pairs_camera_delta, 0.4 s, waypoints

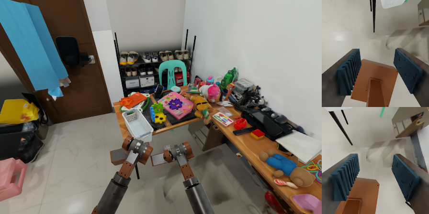R 47 265 809, 7 32 94, 97 -25 1, 43. L -135 255 748, -10 48 87, 96 -19 21, 44. Base. Camera 920, 1 -75 -66

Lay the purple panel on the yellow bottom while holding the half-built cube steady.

R: rotation rx=+0.0 ry=+0.0 rz=+0.1 grip=-1 | L: position x=+0 y=+0 z=+0 rotation rx=+0.0 ry=+0.1 rz=+0.0 grip=-1 | base forward=+19 left=-3 turn_left=+0.0
